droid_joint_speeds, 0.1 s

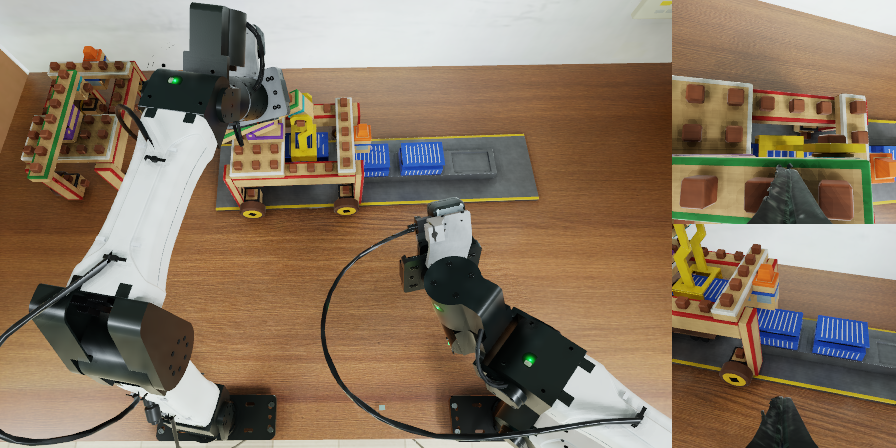R joints 48 54 38 -13 32 17, 271 -79 233, 89 19 -42, 21 -98 1, 0. L joints -10 105 103 -48 8 -20, 480 141 254, 60 -25 -76, 2 -95 33, 0. Camera 60 36 785, 36 1 -93, 0 -100 -1

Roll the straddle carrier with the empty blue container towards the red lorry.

[0.00, 0.00, 0.00, 0.00, 0.00, 0.00, 1.00, 0.07, -0.02, -0.04, -0.02, -0.04, 0.13, 1.00]
